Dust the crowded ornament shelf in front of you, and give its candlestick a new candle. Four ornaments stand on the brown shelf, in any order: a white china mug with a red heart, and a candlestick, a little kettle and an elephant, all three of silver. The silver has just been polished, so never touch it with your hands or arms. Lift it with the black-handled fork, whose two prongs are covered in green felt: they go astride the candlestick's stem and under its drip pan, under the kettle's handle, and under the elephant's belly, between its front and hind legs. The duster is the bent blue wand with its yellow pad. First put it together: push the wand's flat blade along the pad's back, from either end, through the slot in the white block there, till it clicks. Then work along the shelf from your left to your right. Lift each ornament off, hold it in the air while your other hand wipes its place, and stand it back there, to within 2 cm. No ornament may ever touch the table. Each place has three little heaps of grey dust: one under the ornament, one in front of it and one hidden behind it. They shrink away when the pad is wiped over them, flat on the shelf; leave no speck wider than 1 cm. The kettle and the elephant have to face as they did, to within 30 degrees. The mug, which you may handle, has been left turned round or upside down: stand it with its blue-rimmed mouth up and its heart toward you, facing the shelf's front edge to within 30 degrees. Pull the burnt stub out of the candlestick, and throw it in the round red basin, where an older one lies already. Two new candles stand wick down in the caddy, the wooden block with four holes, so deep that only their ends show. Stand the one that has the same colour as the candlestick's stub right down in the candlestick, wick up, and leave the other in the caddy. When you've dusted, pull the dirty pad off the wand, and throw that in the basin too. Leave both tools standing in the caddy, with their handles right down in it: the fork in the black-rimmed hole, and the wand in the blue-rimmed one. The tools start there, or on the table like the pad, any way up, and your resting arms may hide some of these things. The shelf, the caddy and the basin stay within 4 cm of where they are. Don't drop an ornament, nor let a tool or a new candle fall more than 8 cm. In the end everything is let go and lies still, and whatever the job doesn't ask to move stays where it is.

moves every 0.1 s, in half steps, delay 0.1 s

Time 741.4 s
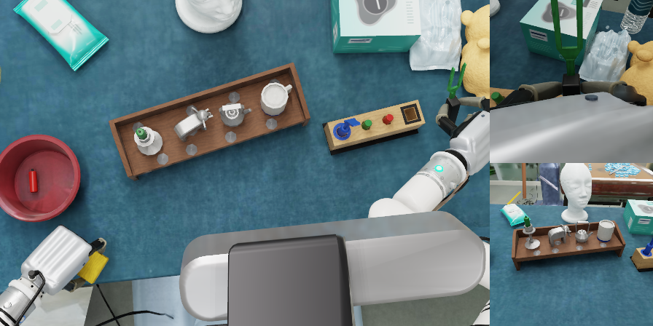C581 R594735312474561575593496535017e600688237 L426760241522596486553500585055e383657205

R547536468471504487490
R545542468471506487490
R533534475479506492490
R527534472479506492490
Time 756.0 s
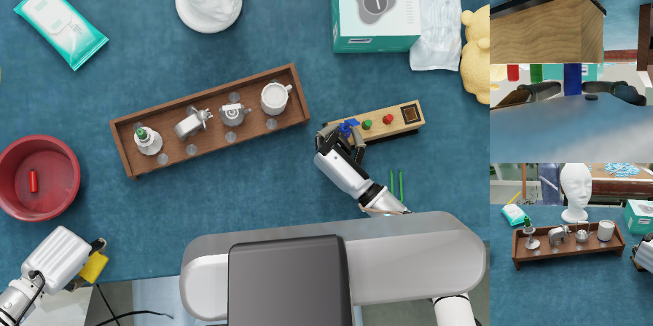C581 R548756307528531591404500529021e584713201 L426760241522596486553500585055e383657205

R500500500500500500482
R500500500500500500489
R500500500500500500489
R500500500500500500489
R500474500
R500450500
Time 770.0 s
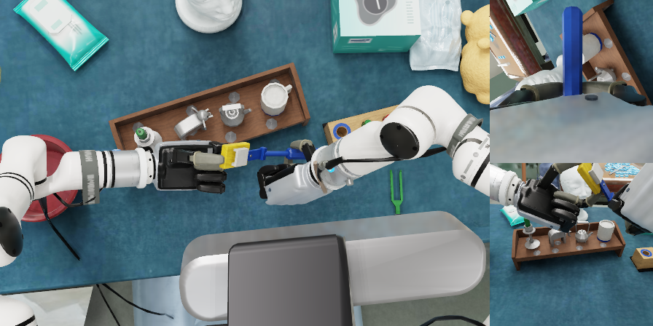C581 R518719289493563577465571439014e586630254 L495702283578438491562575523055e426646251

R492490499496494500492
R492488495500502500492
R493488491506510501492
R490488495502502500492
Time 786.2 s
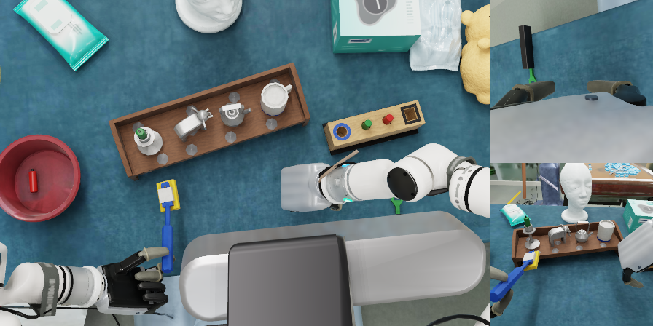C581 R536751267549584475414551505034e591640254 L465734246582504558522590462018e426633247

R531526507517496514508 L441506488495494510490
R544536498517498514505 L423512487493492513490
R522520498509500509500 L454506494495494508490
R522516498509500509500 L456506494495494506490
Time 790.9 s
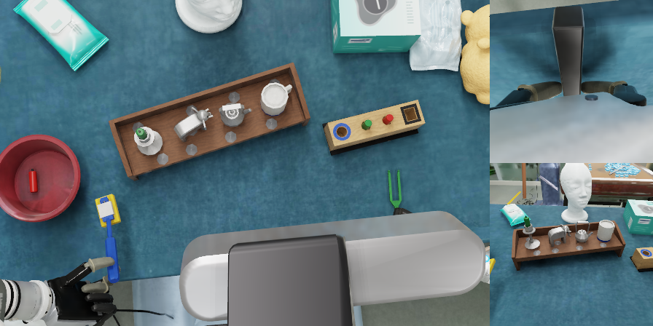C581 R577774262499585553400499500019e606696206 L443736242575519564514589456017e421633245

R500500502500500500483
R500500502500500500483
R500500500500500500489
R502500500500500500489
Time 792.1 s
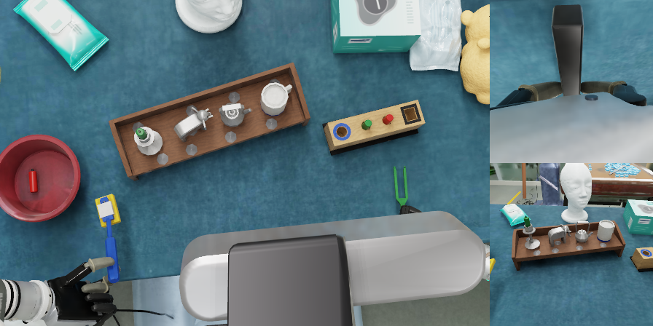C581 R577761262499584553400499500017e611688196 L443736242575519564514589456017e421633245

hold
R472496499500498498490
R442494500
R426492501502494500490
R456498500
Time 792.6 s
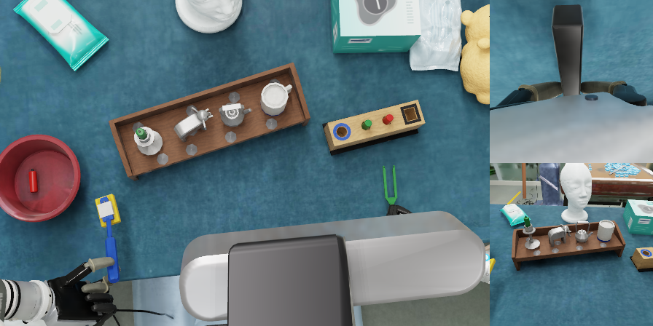C581 R570760263499584554400500499017e611688193 L443736242575519564514589456017e421633245

R454496500500496500490
R440496500500496500490
R424492501502494500490
R454496500
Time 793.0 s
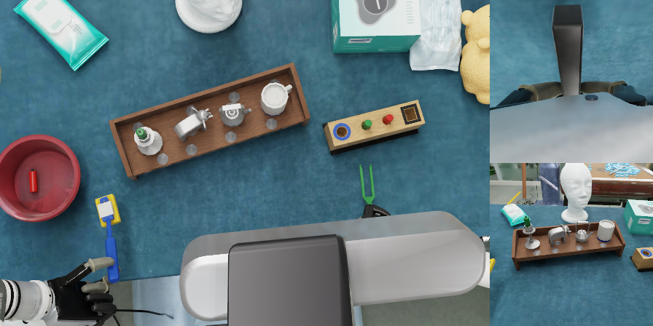C581 R558759263498584554400500496017e610688191 L443736242575519564514589456017e421633245

R454496500502496500490
R440496500500496500490
R422492499500494502490e486522499
R452494501e488518499
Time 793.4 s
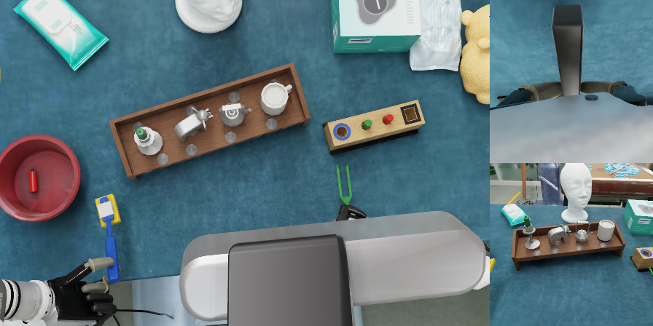C581 R545758263496585553400500492017e609690191 L443736242575519564514589456017e421633245

R453494504504496500490
R441494504502496500490
R422490501502492502490
R452494501
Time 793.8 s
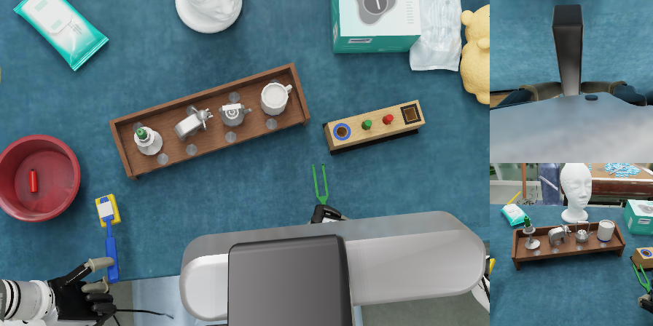C581 R536757263494584554400500490017e608692192 L443736242575519564514589456017e421633245

R452496501502496500490
R438496502500496498490
R422490501502492500490
R452492501
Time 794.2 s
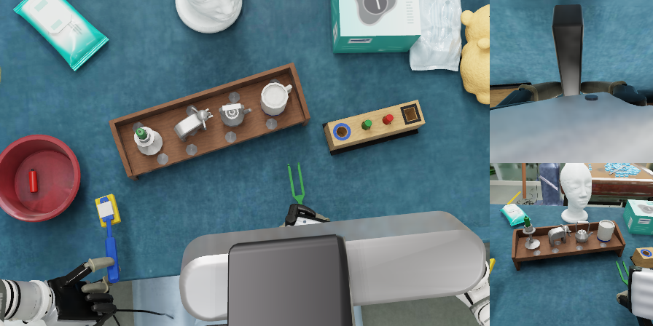C581 R523756264493584554401500486017e606695196 L443736242575519564514589456017e421633245

R452494499e489518515
R438494500502496500490e484522525
R420488500504492502490
R452494501
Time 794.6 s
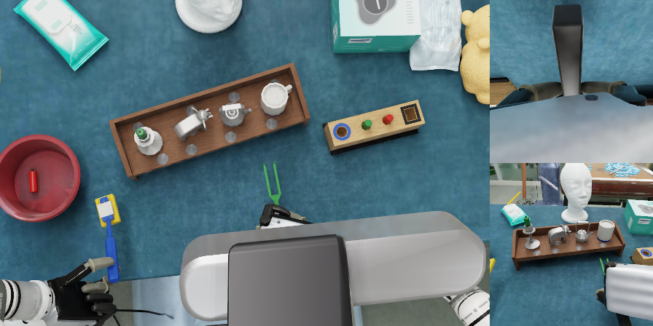C581 R512755264491583554401500484017e604698202 L443736242575519564514589456017e421633245

R452494501502496500490
R438496500500496500490
R420488498504492500490
R452492499502494500490
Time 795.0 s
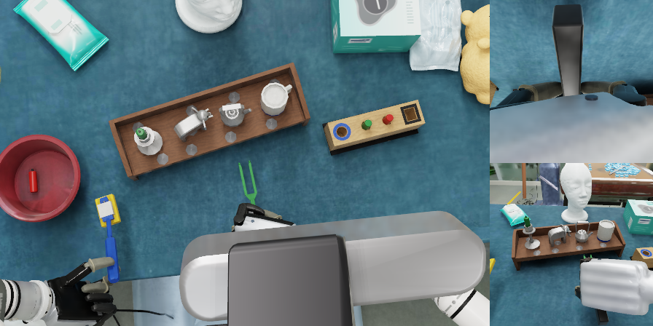C581 R500754264490584554402500481016e602700210 L443736242575519564514589456017e421633245

R452492501504494500490
R438494502
R422492501502494500490
R452492499504494500490e476506540
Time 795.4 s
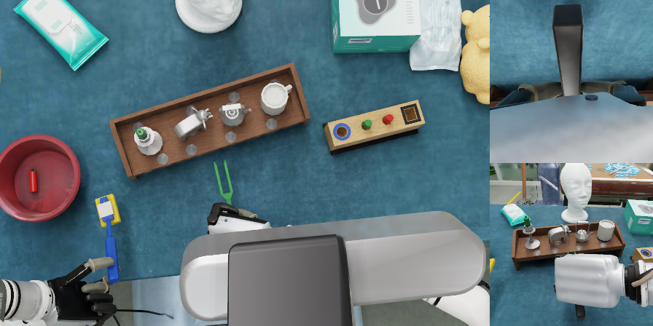C581 R489752264488584554402500479016e598700222 L443736242575519564514589456017e421633245

R454494500504494500490e472504540
R440496502502494500490
R429490503506492501490
R454494502506494499490
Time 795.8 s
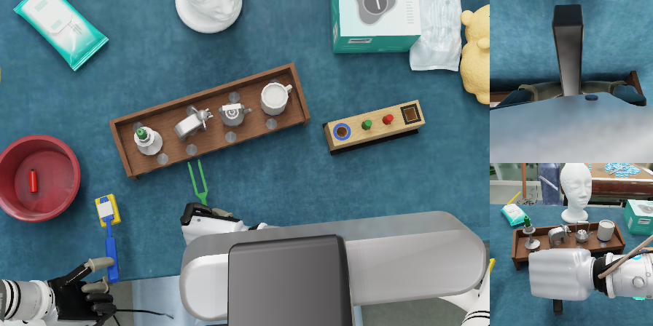C581 R478751264486583553403499476016e591701232 L443736242575519564514589456017e421633245

R462494500504496498490e466526497
R462496502
R464496503504496500490
R470498501e475506512
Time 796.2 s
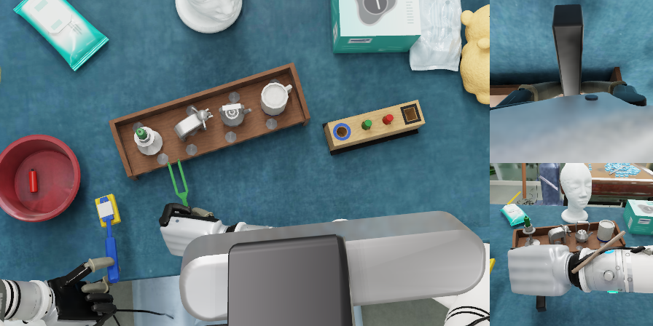C581 R471750264485582555404501473016e585704234 L443736242575519564514589456017e421633245

R476498502
R480496502
R484498500
R484498500e488494517
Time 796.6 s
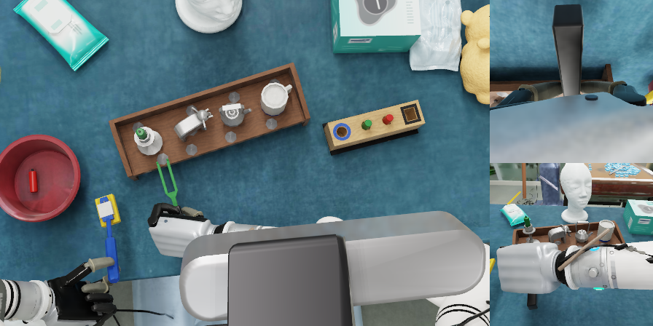C581 R467750265485582555404501473016e581705235 L443736242575519564514589456017e421633245

R484498500500498500490e490490523
R486498501504496498490
R492502499
R494500499
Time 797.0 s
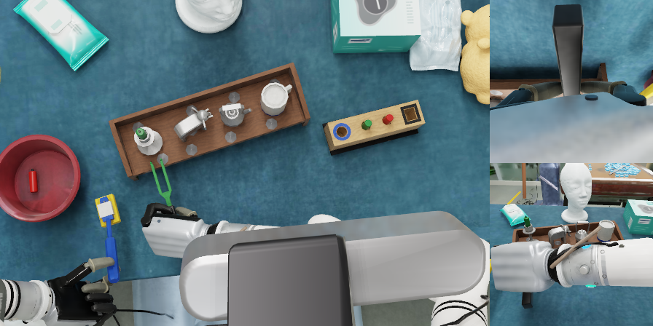C581 R464750265485582555404501472016e579705237 L443736242575519564514589456017e421633245

Re499494510
Re501494510
hold
hold
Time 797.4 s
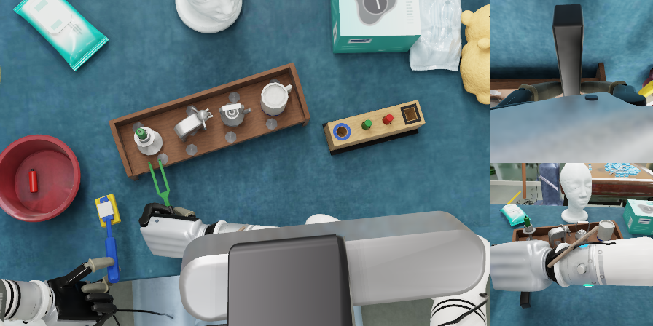C581 R464750265485582555404501472016e579704238 L443736242575519564514589456017e421633245

hold
hold
hold
R495498514500498502490
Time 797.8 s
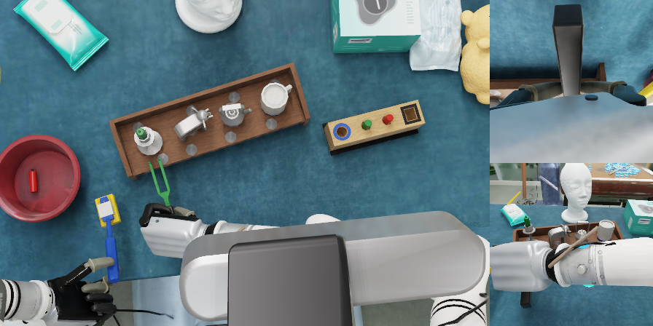C581 R464750265485582555404501472016e578703240 L443736242575519564514589456017e421633245

R489498527
R491498533
R491500527
R492500525e476438560
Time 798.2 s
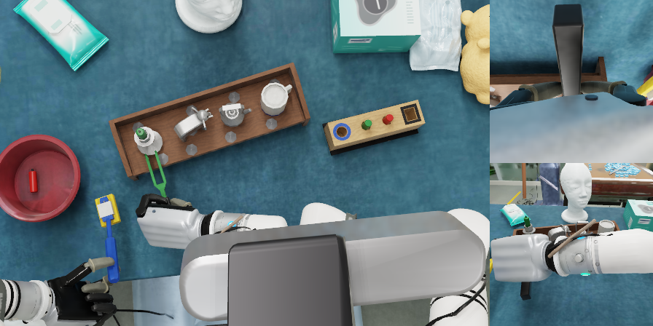C581 R462750270483582554404500471016e576695249 L443736242575519564514589456017e421633245

R493500529
R493498529
R493496531506498501490e473462530
R491498529
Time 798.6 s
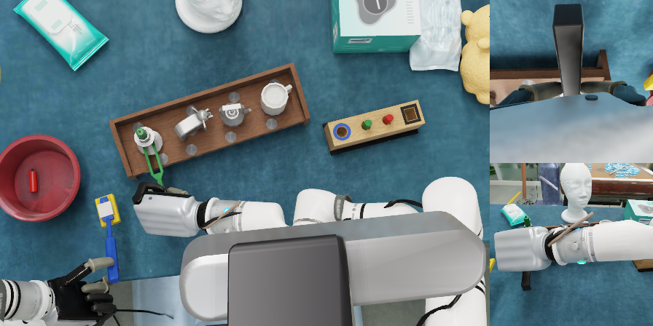C581 R460750275483583553404499472016e570685258 L443736242575519564514589456017e421633245

R494500526
R494498522
R497498512
R497498512
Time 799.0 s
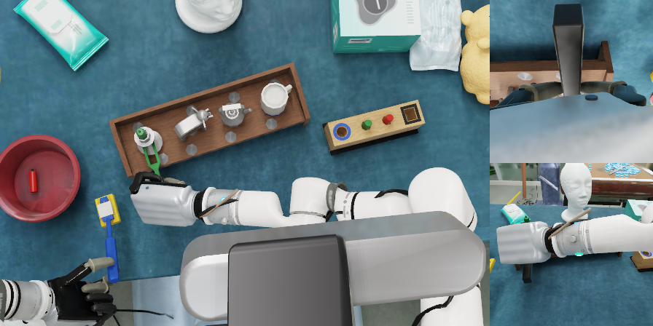C581 R459750279483582554404499471016e566681261 L443736242575519564514589456017e421633245

R497500512
R496498516
R496498516
R497498514
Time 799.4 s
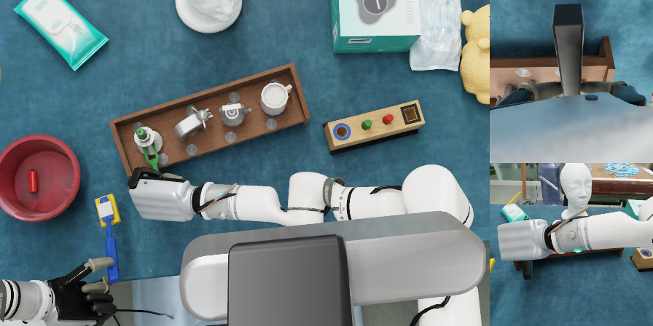C581 R458750281483582554404499471016e564679262 L443736242575519564514589456017e421633245

R497498508
hold
hold
hold
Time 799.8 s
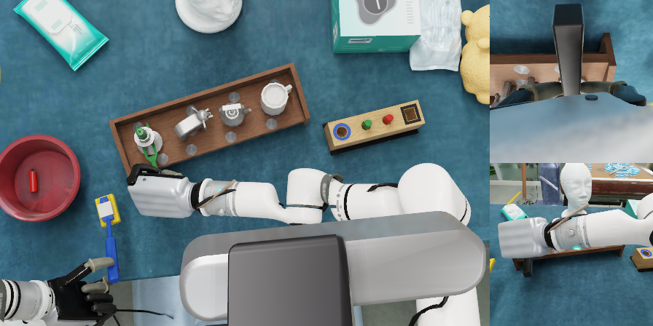C581 R458749282483582555404500471016e563678263 L443736242575519564514589456017e421633245

R502492502
R502482502
R500476500
R498476500
R500468500
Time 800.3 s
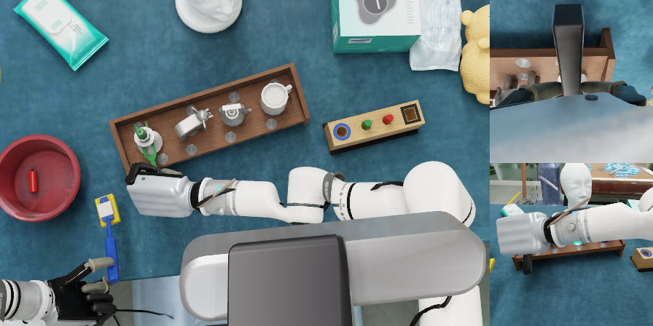C581 R458746282483582555404500471016e565676263 L443736242575519564514589456017e421633245

R500456500
R500446500 L527504515502500502490
R500444500 L553506529504500502490
R500452500 L559504530504500502490
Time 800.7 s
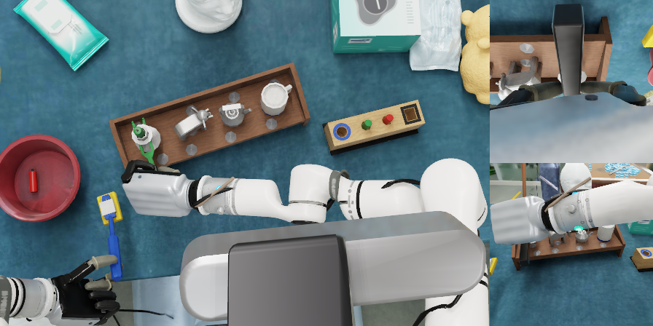C581 R458738282483582555404500471016e568673263 L446737244574519564513589457017e423632246

R506452503 L556506527
R512450503 L561506532504500504490
R512452503e529498493 L559504530
R526460504e533478495 L558506528502500504490
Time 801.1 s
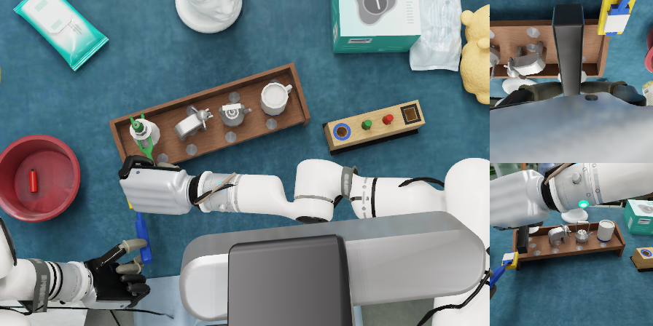C581 R460727282483583554404499471016e573669263 L459738251574519565512591460017e434630248

R541464510 L559508530504500504490
R539470512506498501490 L554506525
R546474504e516416500 L530520523502502502490
R560474506e521410494 L516532526
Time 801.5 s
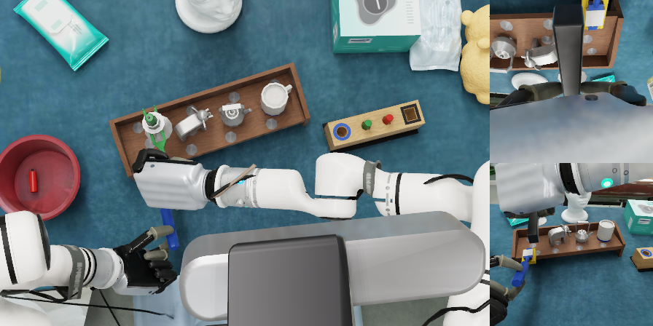C581 R468722284483582554404499471016e578659263 L468740256573520565510592461017e441630249

R541482508 L508522517
R537484508 L504508504
R540480502
R543480508
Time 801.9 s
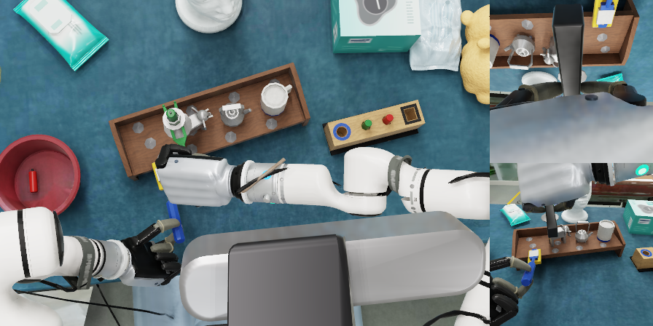C581 R477718285483582554404499471016e582647261 L469743259574520565509592461017e443633250

R524488502
R520492502
R520492500
R522492504
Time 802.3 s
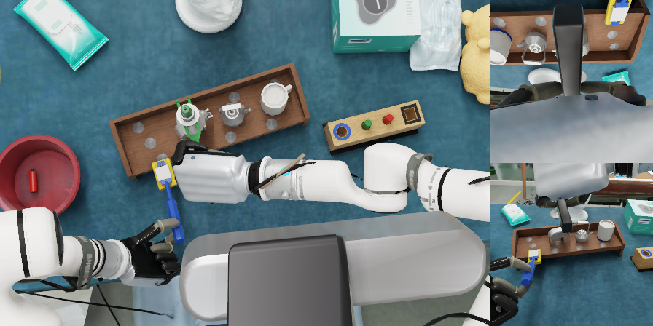C581 R482716286483582554404499471016e584642259 L469743259574520565509592461017e443633250

R518492502
R516492502
R514494499
R512494499
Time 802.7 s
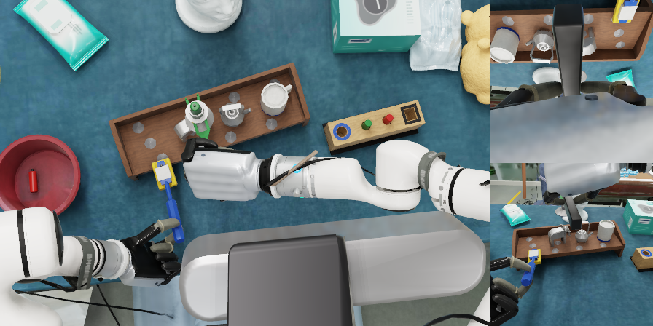C581 R486715287483582555404499471016e585639258 L469743259574520565509592461017e443633250

R512496499
R510496501
R506498501
hold
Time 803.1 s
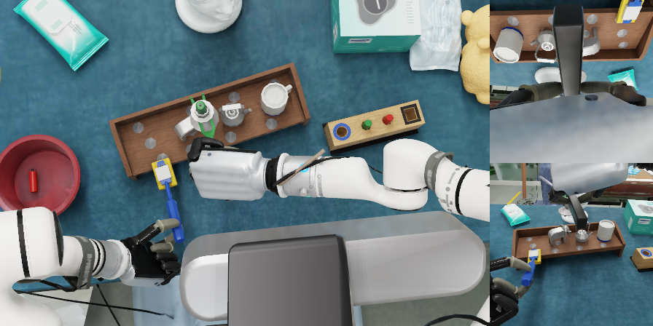C581 R487714287483582554404499471016e586638257 L469743259574520565509592461017e443633250

hold
hold
L500500500498500502490
L500502500
L502502498498502504490
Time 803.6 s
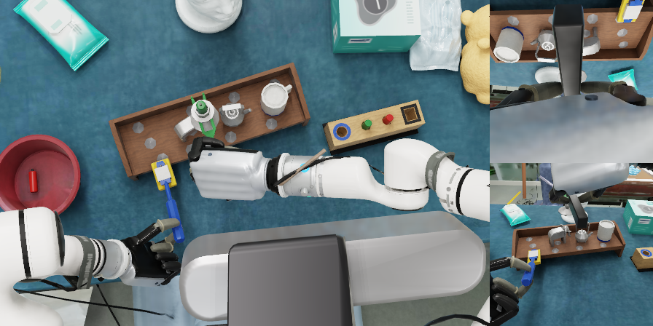C581 R487714287483582555404499471016e586638257 L469743259573521565509592461017e443633250

L500502498
L500504500
L498506500
L498506500
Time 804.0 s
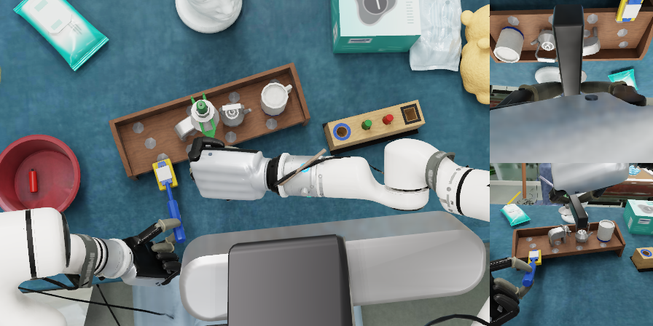C581 R487714287483582555404499471016e586638257 L470744259573522564507591460017e445633250

L500506500
L500506500
L500506500
L500506500
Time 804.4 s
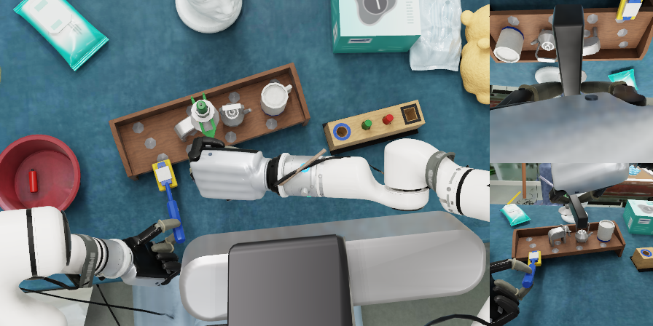C581 R487714287483582555404499471016e586638257 L469745258573522564507591460017e444634251

L502506500
L500506500
L500506500
L500500500
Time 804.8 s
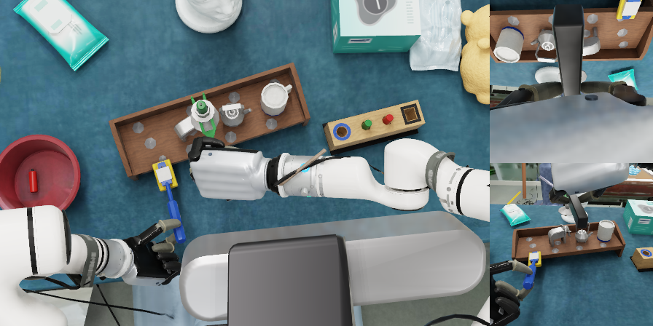C581 R487714287483582555404499471016e586638257 L470746258574522564507591460017e444635251

L500500500
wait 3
L492500519
L484500539498500500490
L479502550
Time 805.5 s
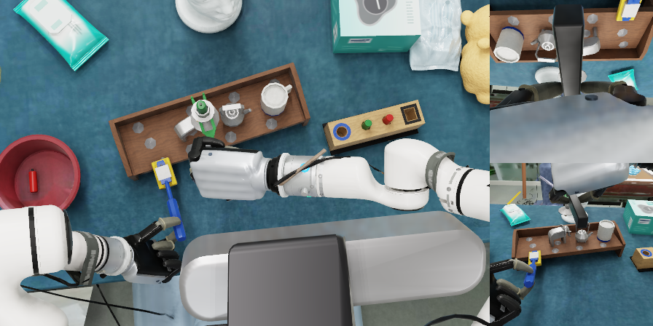C581 R487714287483582555404499471016e586638257 L469746261573523565508591459017e444635251

L483500549
L483500551
L483500551
L483502551
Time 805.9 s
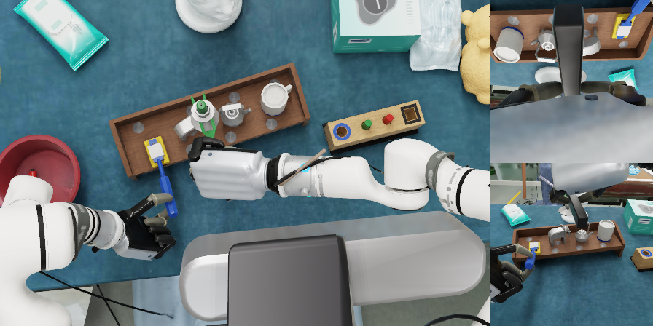C581 R487714287483582555404499471016e586638257 L465746273573523564508591459017e445638252

L483502549
L477500530
L473500511
L473502493
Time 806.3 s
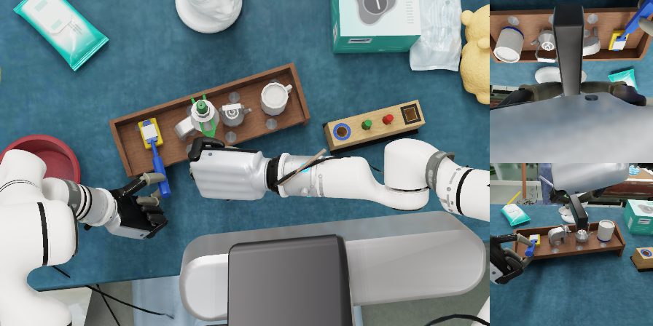C581 R487714287483582555404499471016e586638257 L461746279574523564507591459017e443641253

L473502487
L489500467
L504500454
L517500449
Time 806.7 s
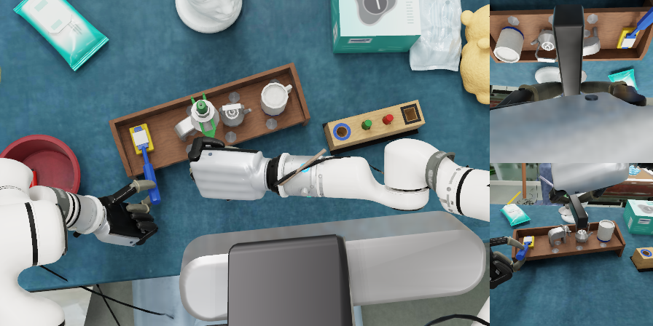C581 R487714287483582554404499471016e586638257 L459746273574523564507591460017e441640252

L519500450
L517500449
L517500449
L517498451
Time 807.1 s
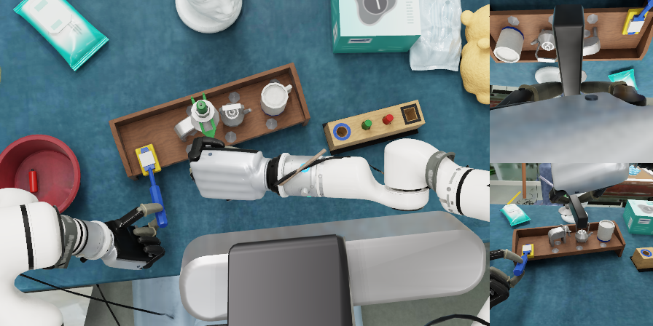C581 R487714287483582554404499471016e586638257 L462746263574523563507591460017e441637252

L514498455
L509498469
L509474471
L511452467
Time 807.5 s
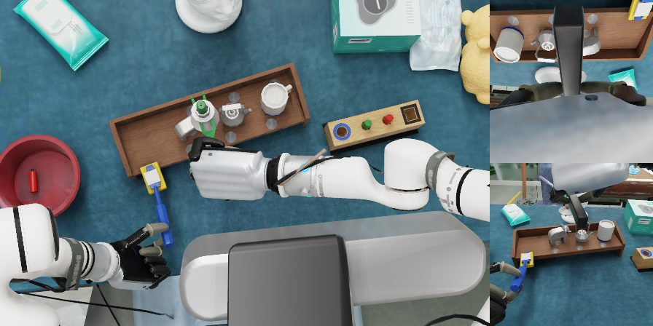C581 R487714287483582554404499471016e586638257 L464744255574523564507591459017e441634250

L508464479
L501490494
hold
hold
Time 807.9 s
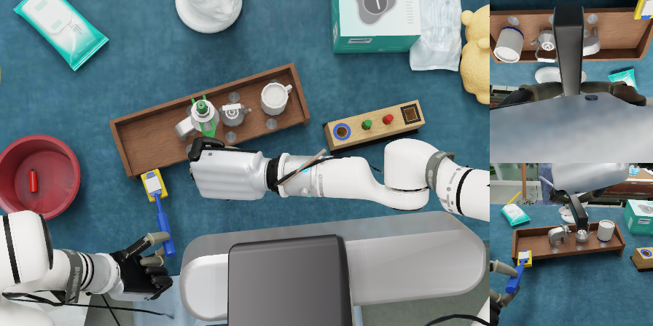C581 R487714287483582554404499471016e586639257 L466740253573523564507591459017e441629249

hold
R482506496 L471496487498502502490
R463514492 L444494477496502504490
R455516488 L436494476
R453516487 L440492474498502502490
R453518489 L436492472496502504490
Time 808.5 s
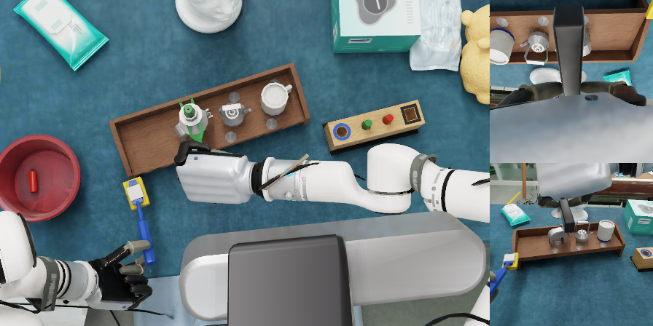C581 R480717285483582555404500471016e584645260 L454739247574526562505590457017e435629248

R455516490 L438492474
R455516490 L438492474498502504490
R453518491e489572507 L434492474496502504490
R457518492e492578503 L438492476
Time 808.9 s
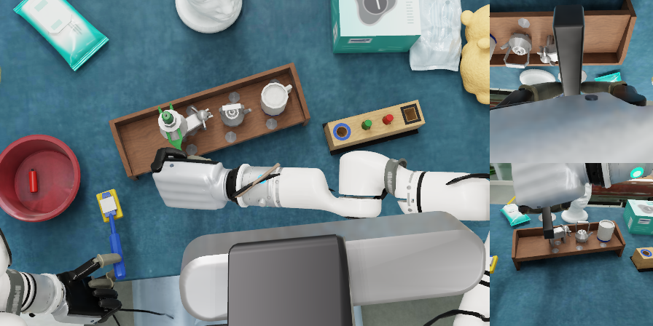C581 R471720283483582555404500471016e580656262 L441737242575529560502589454017e429630247

R451522491 L465494487
R443528490 L490498495
R451544487e469608483
R465554493e471582483
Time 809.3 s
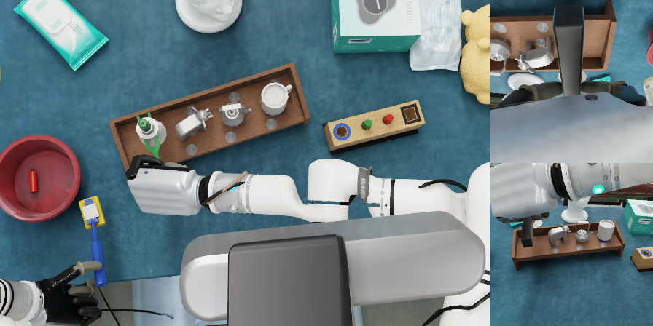C581 R462725282483580557405500470016e577670262 L437737240574530560501589454017e426630246

R483570488490504501490
R492566495
R496542496
R498530502e486506501
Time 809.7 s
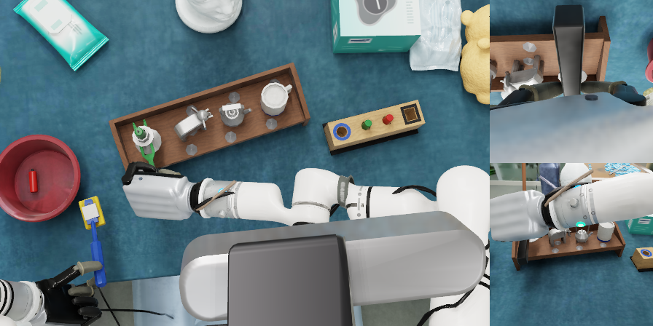C581 R459737281483582555404499472016e571678261 L437737240574530560501589454017e426630246

R498534502e488514497
R500538500
R498528498
R496520498
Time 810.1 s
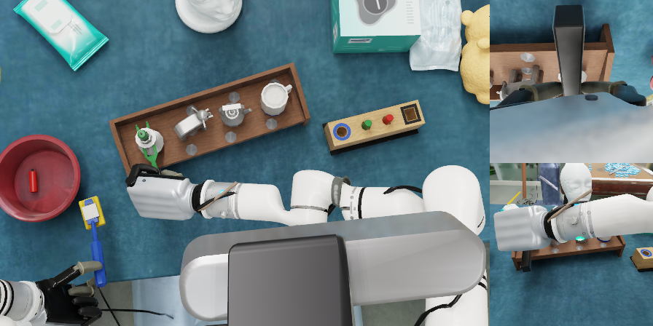C581 R459744281483582555404499471016e569679261 L437737240574530560501589454017e426630246

R498520498
R498518498
R498516498
R498514498
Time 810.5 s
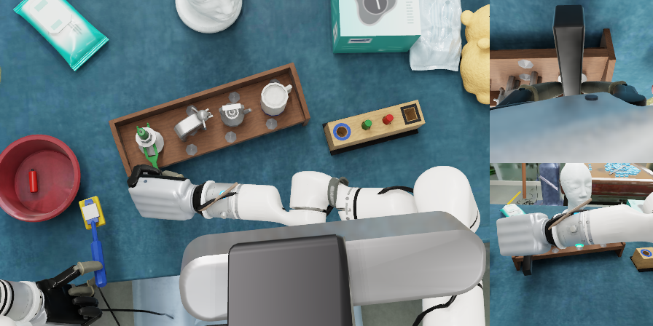C581 R459747281483581556404499471016e567680261 L437737240574530560501589454017e426630246

R498514498
R498516498
R498512498
R498506498
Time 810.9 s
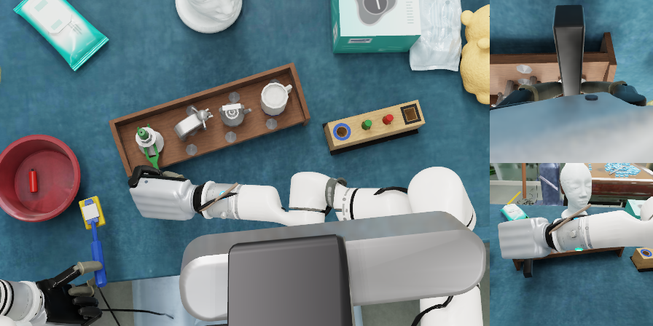C581 R459749281483581555404499471016e567681261 L437737240574530560501589454017e426630246

R498502498
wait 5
R511500471
R520500442
R513500451492502499490
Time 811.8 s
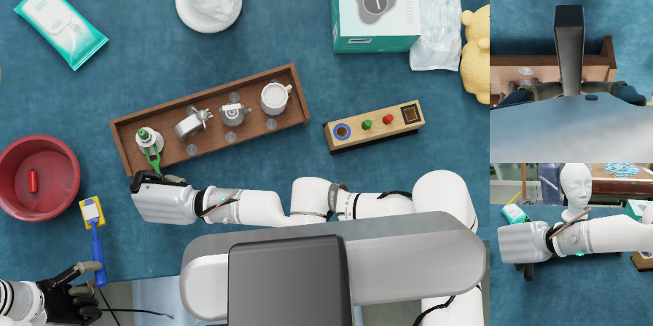C581 R460750276483580557405501470016e570686257 L437737240574530560501589454017e426630246

R512498457492502501490
R517496447
R512500455e529568426
R511486465489504493490e509560427
